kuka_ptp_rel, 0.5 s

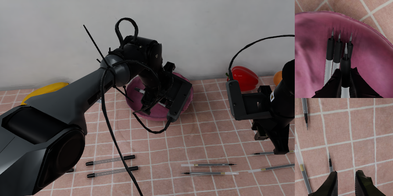R joints 17 100 -64 -4 43 -70, 357 -198 92, 24 3 -97, 97 -2 24, 17. L joints -28 139 -124 -2 57 94, 493 6 72, 31 -20 -93, -78 51 -37, 9. Camera 22 23 557, 70 4 -71, -1 -100 -7

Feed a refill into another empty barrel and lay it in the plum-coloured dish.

R: PTP_REL {A1 -2.92, A2 5.57, A3 -5.14, A4 2.02, A5 6.72, A6 -6.47}
R: GRIP(17.5)
L: PTP_REL {A1 0.92, A2 5.38, A3 -8.42, A4 -2.02, A5 6.02, A6 6.47}
L: GRIP(4.8)
